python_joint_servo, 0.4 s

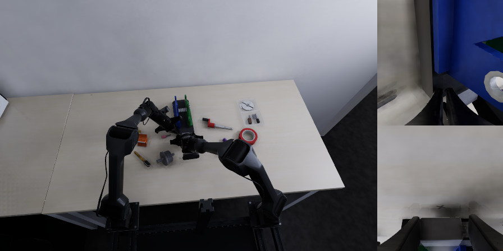R joints 52 129 -80 -53 32 -92, 375 32 25, 59 6 -80, -13 99 -2, 46. L joints -13 133 -92 -43 60 6, 411 79 41, -7 -58 -81, 12 -82 57, 4. Camera -173 20 1005, 54 0 -84, -2 -100 -1
right.servo_j([0.915, 2.249, -1.399, -0.917, 0.552, -1.611])
right.gripper.move(0.046)
left.servo_j([-0.221, 2.323, -1.612, -0.749, 1.045, 0.104])
left.gripper.move(0.004)

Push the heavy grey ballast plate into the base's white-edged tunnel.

right.servo_j([0.913, 2.229, -1.397, -0.930, 0.553, -1.596])
left.servo_j([-0.220, 2.297, -1.625, -0.753, 1.078, 0.100])
